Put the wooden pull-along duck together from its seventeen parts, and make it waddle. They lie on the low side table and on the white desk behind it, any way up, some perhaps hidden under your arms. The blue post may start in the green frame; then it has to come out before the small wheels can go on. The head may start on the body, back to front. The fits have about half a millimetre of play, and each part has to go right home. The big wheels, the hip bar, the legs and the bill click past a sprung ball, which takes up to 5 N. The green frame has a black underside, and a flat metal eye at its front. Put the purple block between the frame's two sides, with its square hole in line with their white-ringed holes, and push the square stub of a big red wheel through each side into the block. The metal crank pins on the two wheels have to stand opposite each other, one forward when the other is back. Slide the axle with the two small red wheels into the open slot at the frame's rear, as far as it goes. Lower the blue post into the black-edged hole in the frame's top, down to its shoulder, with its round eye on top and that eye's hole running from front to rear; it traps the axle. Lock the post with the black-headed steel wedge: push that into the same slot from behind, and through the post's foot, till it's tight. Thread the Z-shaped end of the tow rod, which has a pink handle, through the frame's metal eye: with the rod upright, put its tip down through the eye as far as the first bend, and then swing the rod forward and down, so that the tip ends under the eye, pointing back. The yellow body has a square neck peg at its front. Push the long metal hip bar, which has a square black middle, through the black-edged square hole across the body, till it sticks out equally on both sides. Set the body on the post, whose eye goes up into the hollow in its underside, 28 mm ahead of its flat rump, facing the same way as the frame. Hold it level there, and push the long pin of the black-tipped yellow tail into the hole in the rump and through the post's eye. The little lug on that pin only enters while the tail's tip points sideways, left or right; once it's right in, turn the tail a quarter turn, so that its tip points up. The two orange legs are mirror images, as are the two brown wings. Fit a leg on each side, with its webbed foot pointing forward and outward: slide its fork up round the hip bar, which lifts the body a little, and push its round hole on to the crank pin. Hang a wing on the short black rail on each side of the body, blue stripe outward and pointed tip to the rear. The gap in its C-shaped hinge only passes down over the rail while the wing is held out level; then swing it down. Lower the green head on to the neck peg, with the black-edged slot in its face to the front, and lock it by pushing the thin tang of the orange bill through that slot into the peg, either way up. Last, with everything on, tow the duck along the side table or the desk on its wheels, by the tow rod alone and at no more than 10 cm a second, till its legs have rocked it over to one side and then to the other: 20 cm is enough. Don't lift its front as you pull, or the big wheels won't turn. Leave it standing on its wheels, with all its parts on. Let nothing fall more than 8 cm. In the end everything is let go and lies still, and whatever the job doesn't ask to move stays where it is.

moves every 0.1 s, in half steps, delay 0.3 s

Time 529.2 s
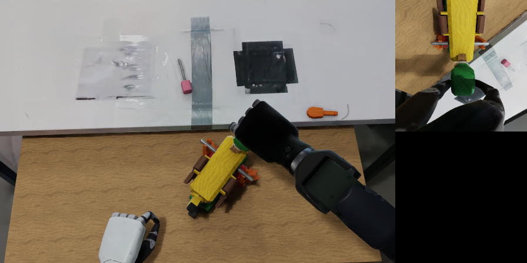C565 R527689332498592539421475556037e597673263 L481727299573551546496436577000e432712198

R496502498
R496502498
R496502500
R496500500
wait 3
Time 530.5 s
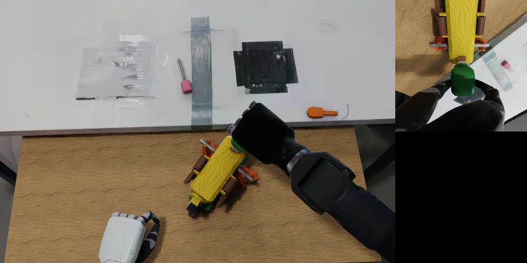C565 R526691332498592539421475556037e596674263 L481727299573551546496436577000e432712198

R498528498
R498530498
R498526498
R498524498
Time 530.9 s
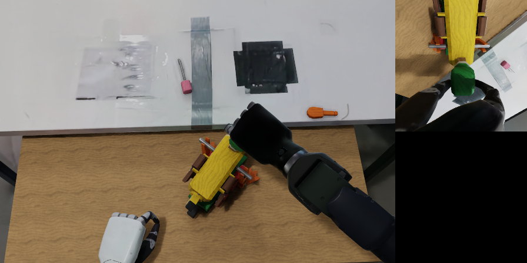C565 R526693333498591541421474556037e596675262 L481727299573551546496436577000e432712198

R498520496
R498520494
R500518494
R500518494
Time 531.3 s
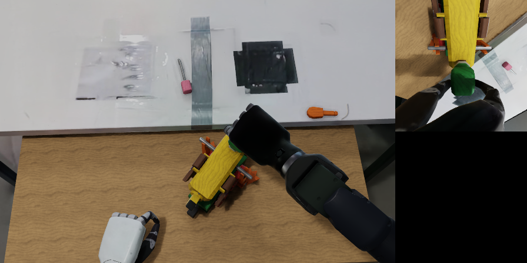C565 R525695334498591541421473556037e595677262 L481727299573551546496436577000e432712198

R500518494
R500518494
R500518494
R500518494
R500518494
R500518494
R500518494
R500518494
R502504498
R502502498
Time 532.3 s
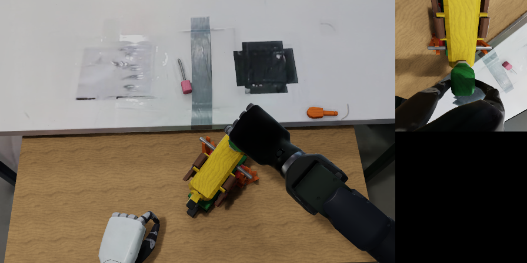C565 R525696334498591541421474556037e595677262 L481727299573551546496436577000e432712198

R502502500
hold
R500504500
R498508502
R498508502
R498506500
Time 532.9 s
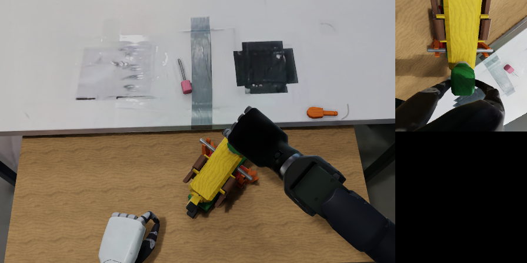C565 R525698333498592540421474556037e594677261 L481727299573551546496436577000e432712198

hold
hold
hold
hold
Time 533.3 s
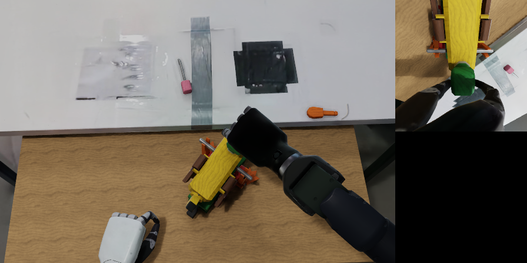C565 R525698334498592540421474556037e594678261 L481727299573551546496436577000e432712198

hold
R500502500500502500520
R500502500500502500520
R500502500500500500516
R502492504502500500505
R502486506
R500488504
R500492504
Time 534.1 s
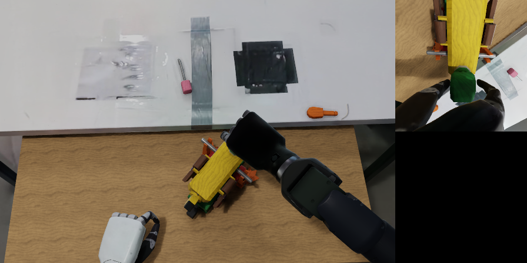C565 R525701333499592538421476556046e594678261 L481727299573551546496436577000e432712198

R500470496
R501448488
R505436486504500502505
R507438487506500500505
R529450508510502493500
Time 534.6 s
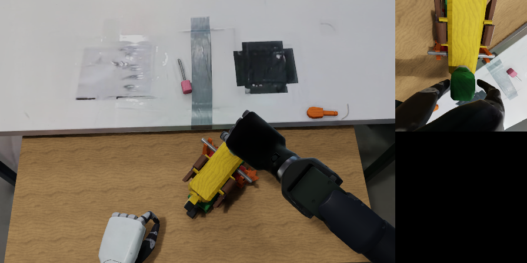C565 R524698332499593538421476556046e594678261 L481727299573551546496436577000e432712198

R548458530513502491500
R559464542515504489500
R565494537509506487500
R565520533503504486500
